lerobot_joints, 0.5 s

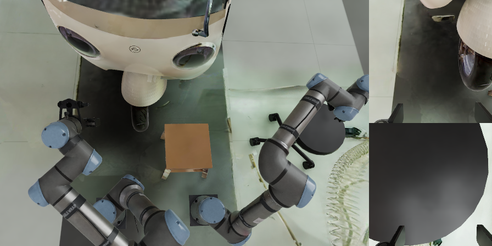R joints -131 -123 -47 -91 81 -133, 453 -880 491, 2 -22 -98, 100 1 2, 87. L joints -44 -53 -110 -86 70 41, 374 312 566, 48 0 -88, 1 -100 1, 88. Camera 7 6 1596, 32 -11 -94, -3 -99 10
{"right_j1.pos": -131.2, "right_j2.pos": -122.6, "right_j3.pos": -47.4, "right_j4.pos": -90.6, "right_j5.pos": 81.0, "right_j6.pos": -132.9, "right_grip.pos": 100, "left_j1.pos": -44.1, "left_j2.pos": -53.1, "left_j3.pos": -110.0, "left_j4.pos": -86.1, "left_j5.pos": 70.0, "left_j6.pos": 41.1, "left_grip.pos": 100}

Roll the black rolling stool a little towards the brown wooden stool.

{"right_j1.pos": -138.0, "right_j2.pos": -135.9, "right_j3.pos": -30.2, "right_j4.pos": -87.8, "right_j5.pos": 84.1, "right_j6.pos": -161.3, "right_grip.pos": 100, "left_j1.pos": -44.1, "left_j2.pos": -53.1, "left_j3.pos": -110.0, "left_j4.pos": -86.1, "left_j5.pos": 70.0, "left_j6.pos": 41.1, "left_grip.pos": 100}
